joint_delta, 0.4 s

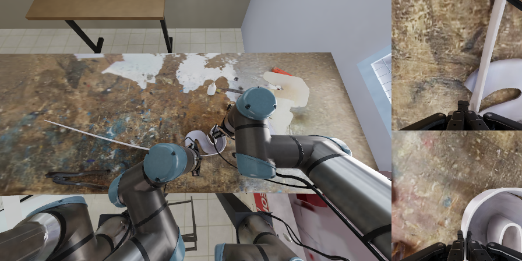R joints 88 -83 127 -135 -90 -26, 436 -178 42, 0 0 -100, -42 91 0, 5. L joints 29 -81 132 -155 -96 25, 317 -60 42, 2 -26 -97, 100 7 0, 0. Camera 318 -43 565, 25 -1 -97, -1 -100 0

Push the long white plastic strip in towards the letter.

R500500500500500500495 L478491513490514443499
